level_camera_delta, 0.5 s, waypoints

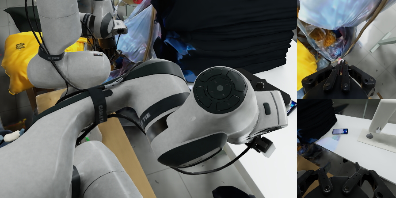R 218 555 491, 36 80 48, 72 9 -69, 89. L -180 884 1255, 4 99 15, 90 3 -44, 8. Camera 1465, 0 67 75, 100 0 0

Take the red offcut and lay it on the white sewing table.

R462495538513457496500 L511381348480545495492
